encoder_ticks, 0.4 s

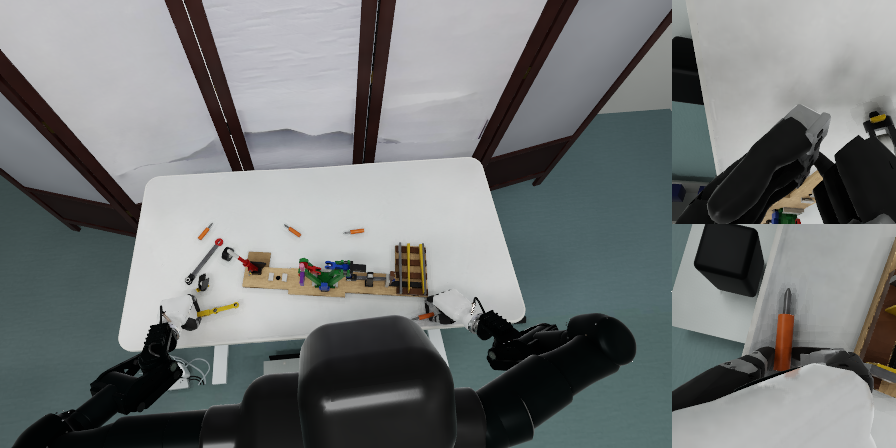R joints 57 -59 -37 102 -85 -39 -4, 278 -270 10, -12 49 -87, 97 26 0, 12, tips -18 143 184, -14 176 188, -25 143 149, -46 148 144, -68 151 138. L joints 2 70 -47 -111 93 10 30, 315 375 43, 11 -47 -88, 97 22 0, 15, tips 45 122 189, 45 179 195, 49 130 149, 69 135 140, 89 138 130. Camera -7 12 1143, 47 -3 -88, -7 -100 0
2702,1371,1623,3205,1077,1599,2005,12,-18,143,184,-14,176,188,-25,143,149,-46,148,144,-68,151,138,2068,2850,1508,781,3103,2161,2394,15,45,122,189,45,179,195,49,130,149,69,135,140,89,138,130

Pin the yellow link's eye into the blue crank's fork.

2721,1284,1674,3276,1051,1673,2000,0,-18,143,184,-14,176,188,-25,143,149,-46,148,144,-68,151,138,2068,2850,1508,781,3103,2161,2394,0,45,122,189,45,178,195,49,130,149,69,135,140,89,138,130
